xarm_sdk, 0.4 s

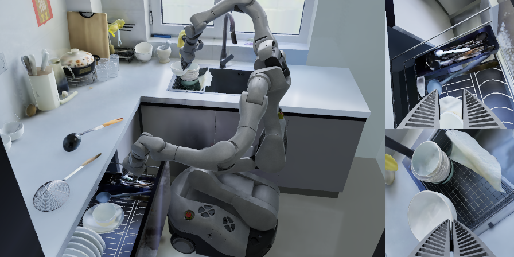R 370 -422 140, 30 -35 -89, -75 49 -45, 2. L 401 395 -68, 41 -28 -87, -89 11 -45, 42. Base. Camera -247 1573 1109, 22 -79 -56, -96 -27 0
right.set_servo_cartesian([370.2, -422.1, 139.5, -153.1, -6.9, -126.4])
right.set_gripper_position(16)
left.set_servo_cartesian([400.8, 395.2, -68.5, -152.8, -11.7, -102.7])
left.set_gripper_position(294)
base.move(0.0, 0.0, 0.0)

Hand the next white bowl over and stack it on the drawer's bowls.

right.set_servo_cartesian([377.1, -319.8, 133.0, -154.0, -10.9, -110.6])
right.set_gripper_position(0)
left.set_servo_cartesian([397.9, 344.5, -39.6, -149.6, -15.3, -110.8])
left.set_gripper_position(301)
base.move(-0.2, 0.0, 0.0)
